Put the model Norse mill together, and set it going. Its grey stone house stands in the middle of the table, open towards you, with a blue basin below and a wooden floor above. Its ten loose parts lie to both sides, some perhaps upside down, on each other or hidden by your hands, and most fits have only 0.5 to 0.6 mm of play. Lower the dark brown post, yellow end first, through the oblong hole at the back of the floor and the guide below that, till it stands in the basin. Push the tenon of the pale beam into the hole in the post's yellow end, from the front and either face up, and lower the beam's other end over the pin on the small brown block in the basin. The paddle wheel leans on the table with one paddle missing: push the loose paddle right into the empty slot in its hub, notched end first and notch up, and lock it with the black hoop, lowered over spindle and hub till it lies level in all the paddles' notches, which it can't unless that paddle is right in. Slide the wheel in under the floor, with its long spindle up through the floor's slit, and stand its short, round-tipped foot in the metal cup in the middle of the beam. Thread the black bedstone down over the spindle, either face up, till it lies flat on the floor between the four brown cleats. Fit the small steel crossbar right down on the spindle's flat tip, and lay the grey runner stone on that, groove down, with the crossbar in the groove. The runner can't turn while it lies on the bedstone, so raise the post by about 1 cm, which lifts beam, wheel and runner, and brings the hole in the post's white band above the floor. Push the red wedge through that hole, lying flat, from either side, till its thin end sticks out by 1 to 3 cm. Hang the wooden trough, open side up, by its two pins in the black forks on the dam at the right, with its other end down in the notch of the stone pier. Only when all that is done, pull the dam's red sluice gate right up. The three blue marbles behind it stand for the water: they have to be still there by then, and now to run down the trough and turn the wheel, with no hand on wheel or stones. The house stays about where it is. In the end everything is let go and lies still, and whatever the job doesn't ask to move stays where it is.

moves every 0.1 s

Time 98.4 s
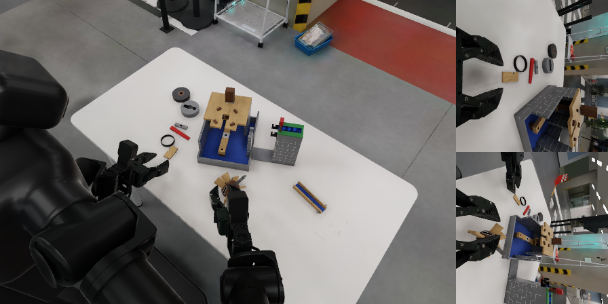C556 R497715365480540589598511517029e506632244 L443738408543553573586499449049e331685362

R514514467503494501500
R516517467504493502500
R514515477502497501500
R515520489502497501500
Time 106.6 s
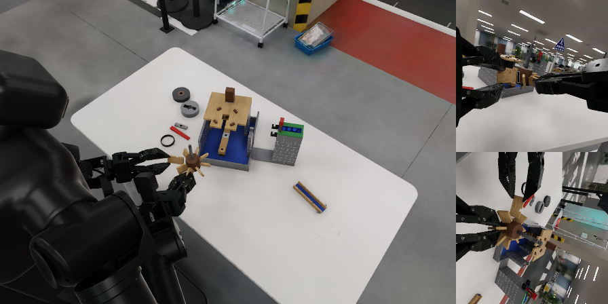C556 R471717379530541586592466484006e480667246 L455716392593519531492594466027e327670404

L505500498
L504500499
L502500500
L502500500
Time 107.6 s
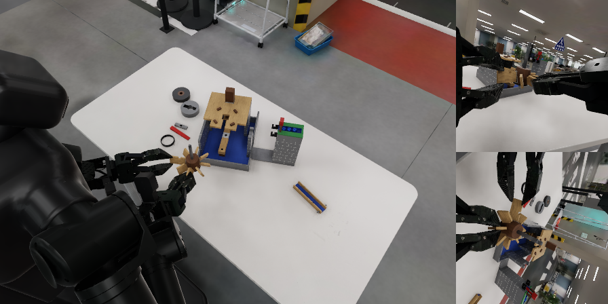C556 R471717379530541586592466484006e480667246 L457716392593519531492594466027e328671403

L501500499
hold
L501501499
L502501499
L502500500
L502500500
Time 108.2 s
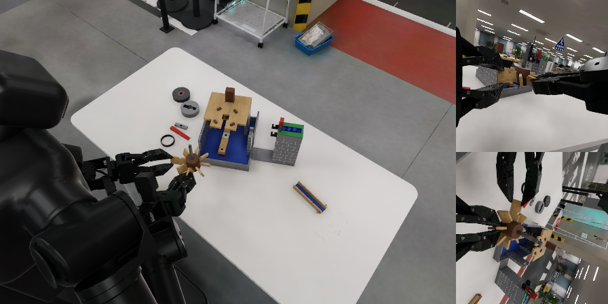C556 R471717379530541586592466484006e480667246 L457716391593519531492594466027e329672403

L503500499
L503500499
L503500499
L504500499
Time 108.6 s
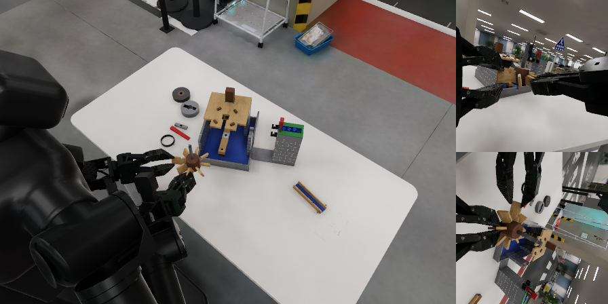C556 R471717379530541586592466484006e480667246 L459716391593519531492594466027e330672403

L505500499
L505500499
L505500499
L506500498
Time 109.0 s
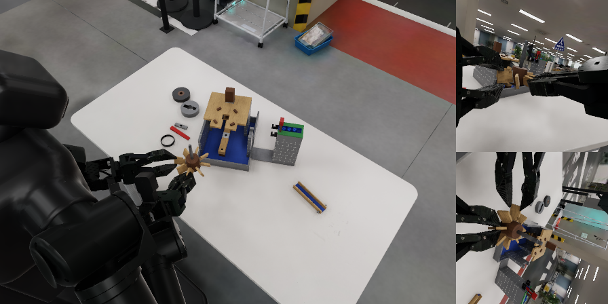C556 R471717379530541586592466484006e480667246 L461716391593519531492594466027e331674403

L507500498
L506500499
L504500499
L503500499
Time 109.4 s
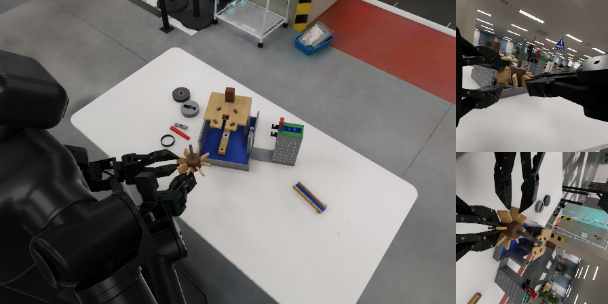C556 R471717379531540586592465483006e480667246 L463716391593519531492594466027e333675402

L503501499
R498500500 L502501499
R497500500
R497500500
R497500500
R497500500
R497500500
R497500500
R497500500
R497500500 L499500500
R497500500 L497500500
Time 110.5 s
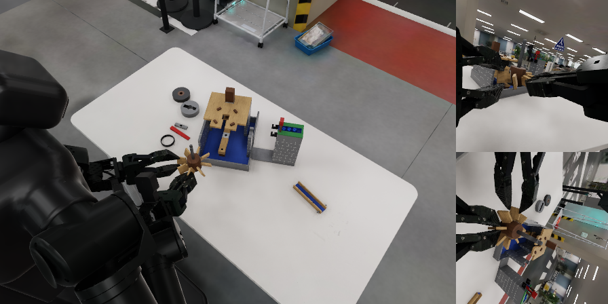C556 R471717379531540586592465483006e480667246 L463716391593519531492594466027e333675402

R498500500 L497500500500500500514
L499501500500500500513
L500501500500500500511
R503501500 L499500500500500500505
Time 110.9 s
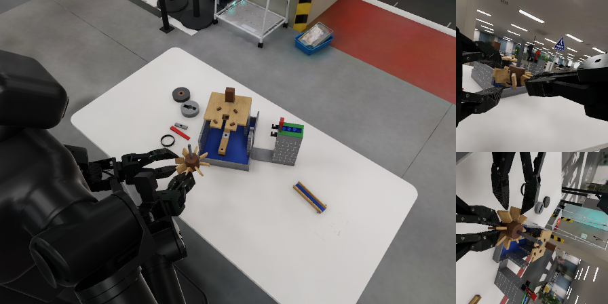C556 R470716379530541586593466484006e480667246 L462716391593519531492594466038e333674402

R503501500
R502501500
R502501500
hold
L488498496
L476495492
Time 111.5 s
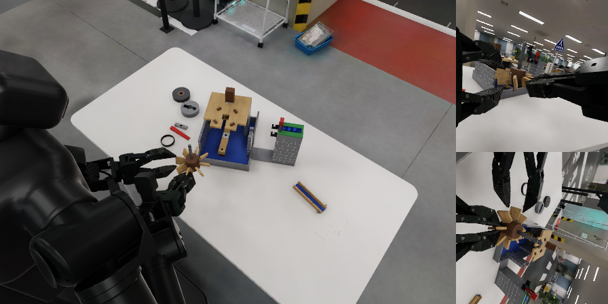C556 R470717379530541586593466484006e480667246 L459715390593518532493594467039e331673403

L477502498494500505500
L483506508490500509500
L491503520489499509506
L494504524488499510506
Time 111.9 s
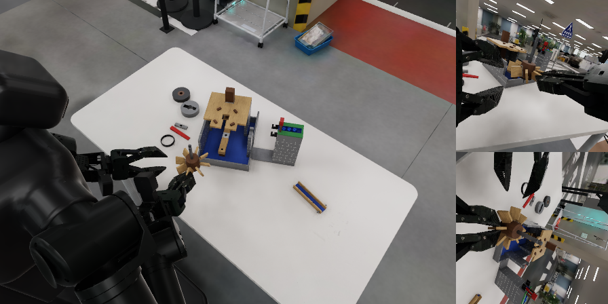C556 R470717379530541586593466484006e480668246 L452719393589536527480585452042e325666407

L496502528488500510508
L496502528488500510506
L496501530489499509507
L496502529489499509505
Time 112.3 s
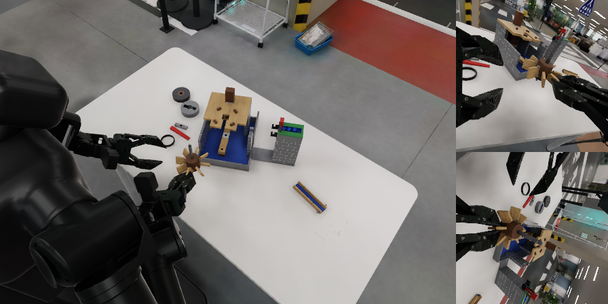C556 R471717379530541586592466484006e480668246 L449723402581556518467569436050e322657414

L496503530489499510507
L496502530489499510505
L496502531489499510507
L496503532489499510505
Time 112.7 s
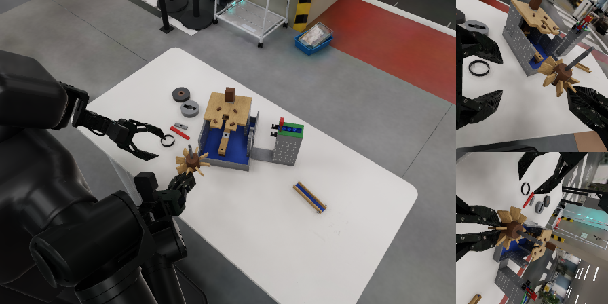C556 R471717379530541586592466484006e480668246 L445727411570571505456548424057e323650419

L496503532489499510507
L496504532489499510505
L496505532489499510506
L497505530489499510505
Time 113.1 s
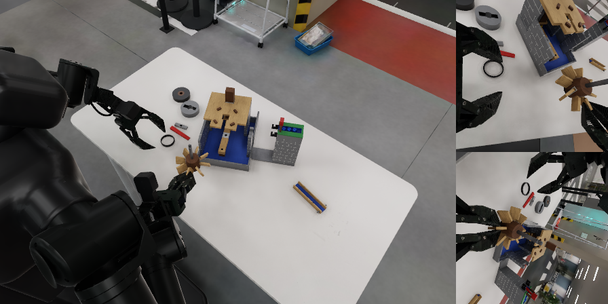C556 R471717379530541586592466484006e480668246 L442730421557582490450525417064e326648422

L500501520494499505500
L501500518495498504505
L497504513492499507500
L499503518493499506500
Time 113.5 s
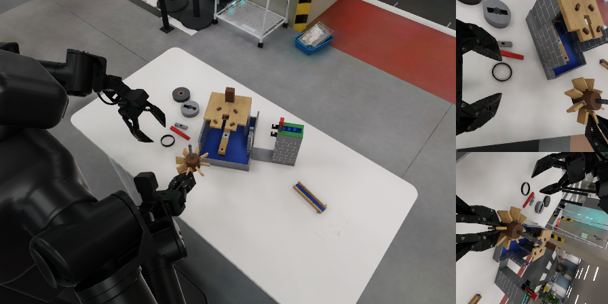C556 R471717379530541586592466484006e480668246 L441732427549585482449511415069e330649424

L501501512496500503500
L502503507497500503500
L502506503497500503500
L503507505498499502500
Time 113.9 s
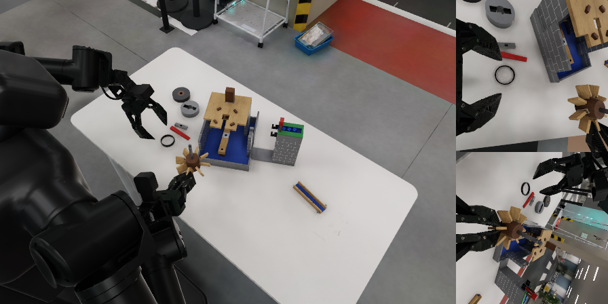C556 R471717379530541586592466484006e480668246 L441734430545586478449505414070e334651426

L501507504497500502500
L501506503497500502500
L502506505498500502500
L502504503
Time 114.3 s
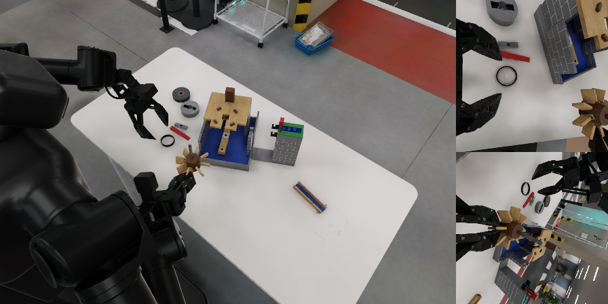C556 R471717379530541586592466484006e480668246 L441736432543587475449500414070e337652426

L502501501
hold
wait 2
L504506498
L506511497499500500500
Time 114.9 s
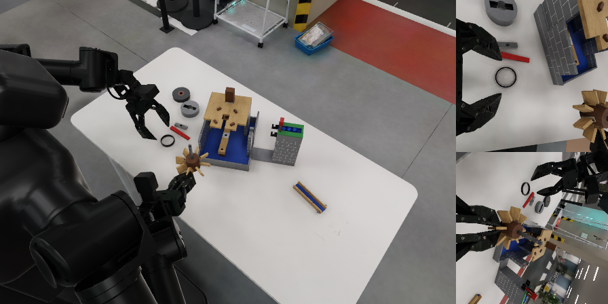C556 R471717379530541586592466484006e480668246 L442738431543587475449500414070e338653426

L505509496
L504508497
L504508498
L503508497
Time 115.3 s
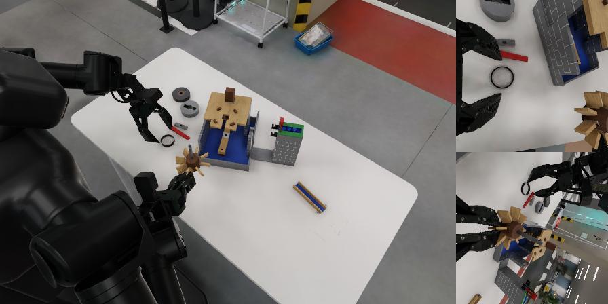C556 R471717379530541586592466484006e480668246 L444741430543587474449500414070e340655425

L503507497
L502506498
L502506498
L502507498
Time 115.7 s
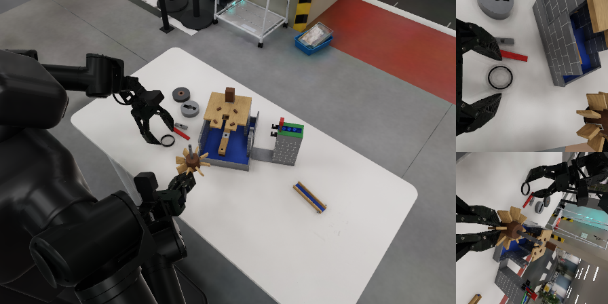C556 R471717379530541586592466484006e480668246 L445743430543587474449500414070e341656425

L501505498500500500460
L500502499500500501460
L500501499500500500460
L500500499500500500460
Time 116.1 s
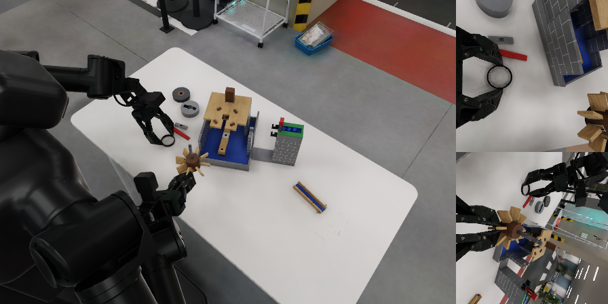C556 R471717379530541586592466484006e480668246 L446744429543587474449500414052e342657425

L499501500499500500460
L499500500499500500460
hold
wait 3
R507502498500493500495 L500486500
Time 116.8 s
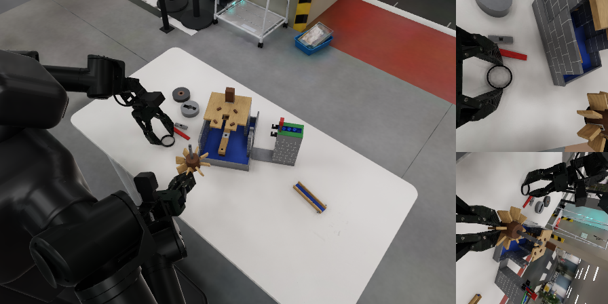C556 R470717379528541587593466486006e481666246 L445743429542587473449498414052e342657425

R514505497500486500495 L501471499
R516505496500491498495 L505475501
R513504496500493499495 L508475498501503498490
R508504497500490501495 L508470492500505499490
